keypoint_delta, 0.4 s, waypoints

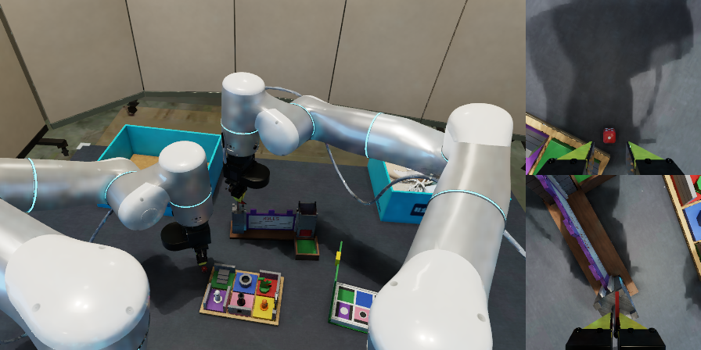R -48 761 756, 0 100 1, -49 1 -87, 5. L -138 849 603, 0 100 0, -32 0 95, 28. Camera 911, 2 66 75, 100 -4 0

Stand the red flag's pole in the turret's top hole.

R500504500497500496503500504 L500501499500499505503499497
